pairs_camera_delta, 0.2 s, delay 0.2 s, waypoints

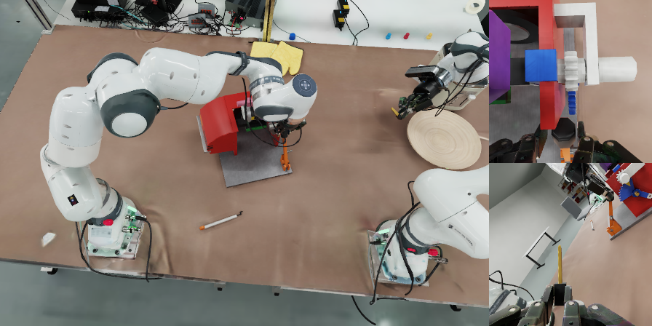R 592 -182 1115, -73 67 -13, -38 -24 89, 13. L 150 -116 1129, -4 27 96, 98 -19 9, 35. Camera 1110, 1 -44 -90

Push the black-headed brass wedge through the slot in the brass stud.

R: position x=-71 y=+15 z=+3 rotation rx=-9.8 ry=+5.5 rz=+1.8 grip=-13 | L: position x=+1 y=+7 z=+1 rotation rx=-0.7 ry=-0.8 rz=-0.5 grip=-1
